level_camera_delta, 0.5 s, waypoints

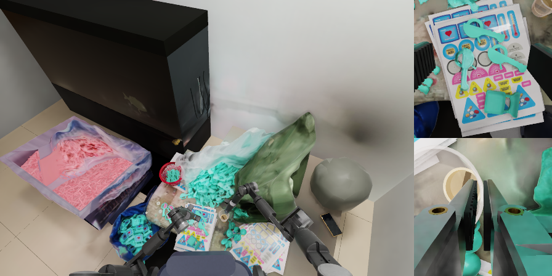R 89 1478 582, -23 97 1, 67 15 73, 5. L -131 1317 509, 19 92 33, 87 0 -50, 74. Camera 1548, -3 76 65, 100 3 0

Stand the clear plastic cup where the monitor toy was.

R502502500497499503498 L500499500500500500501
